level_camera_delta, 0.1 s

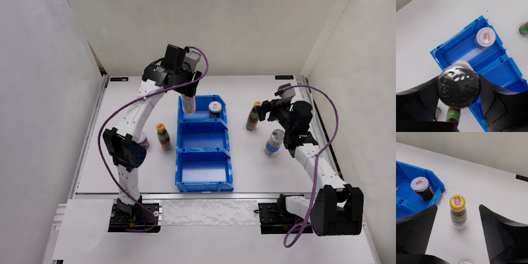R 260 717 555, -35 16 92, 93 -1 36, 72. L -57 681 609, 37 72 59, 85 0 -53, 60. Camera 950, -2 86 51, 100 3 0

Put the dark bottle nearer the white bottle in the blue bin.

R500500500500500500499 L501487511505500498460
